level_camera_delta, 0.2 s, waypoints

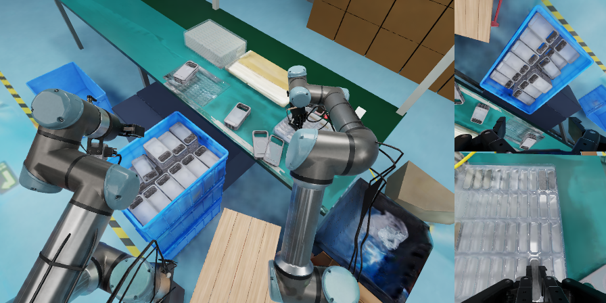R 382 969 769, 24 94 -25, -70 -1 -71, 13. L -293 618 465, 4 88 48, -100 1 6, 88. Camera 1039, 2 84 55, 100 -3 0

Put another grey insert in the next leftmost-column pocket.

R479501522500500500499 L500500500500500500501
